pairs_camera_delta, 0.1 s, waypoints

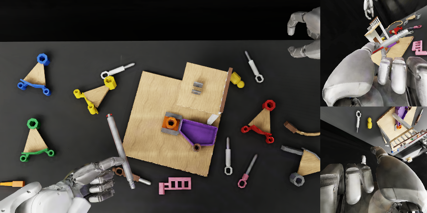R 308 -153 828, -26 17 95, -8 98 -20, 30, tips -50 -75 196, -46 -112 196, -26 -77 96, -8 -80 90, 10 -86 79. L -91 133 872, 93 -37 -6, 16 25 95, 13, tips -44 84 190, -43 105 191, -25 79 99, -6 81 93, 14 87 84. Camera 1030, 0 -20 -98

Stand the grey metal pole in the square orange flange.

R: position x=+0 y=+0 z=-1 rotation rx=+0.1 ry=+0.0 rz=+0.0 grip=+2 thumb thumb_x=+0 thumb_y=+0 thumb_z=+0 index index_x=+0 index_y=+1 index_z=+0 little little_x=+0 little_y=+0 little_z=+0 | L: position x=+32 y=-51 z=-18 rotation rx=-14.6 ry=+19.1 rz=-19.0 grip=-13 thumb thumb_x=+0 thumb_y=+0 thumb_z=+0 index index_x=+0 index_y=+0 index_z=+0
